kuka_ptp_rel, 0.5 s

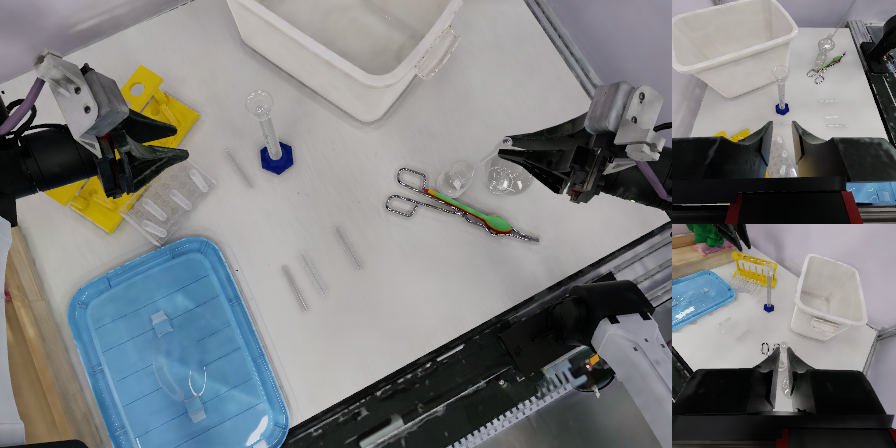R joints -22 38 41 -30 -56 -33, 237 -259 247, 77 59 -24, 64 -75 16, 10. L joints -11 121 112 -53 67 60, 435 77 213, 1 -94 -35, -100 -1 1, 33. Camera 156 9 757, 18 -10 -98, -47 -88 1

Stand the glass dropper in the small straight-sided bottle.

R: PTP_REL {A1 -0.25, A2 -0.12, A3 -0.57, A4 0.23, A5 -0.17, A6 0.29}
R: GRIP(0.0)
L: GRIP(33.9)
